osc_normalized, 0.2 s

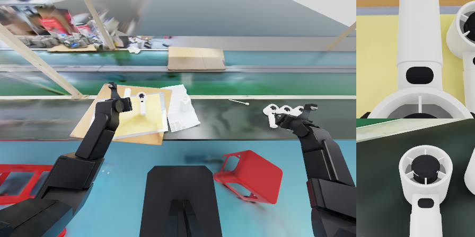R 500 -565 98, 81 -23 -54, -27 -96 -1, 65. L 571 318 126, 70 11 -71, 15 -99 -1, 58. Base. Camera 217 25 571, 50 -1 -87, -1 -100 1

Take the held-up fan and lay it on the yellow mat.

[-0.006, -0.023, -0.037, 0.010, 0.011, -0.011, -0.31, -0.002, 0.011, -0.012, 0.001, 0.008, 0.015, 0.66, 0.000, 0.000, 0.000]
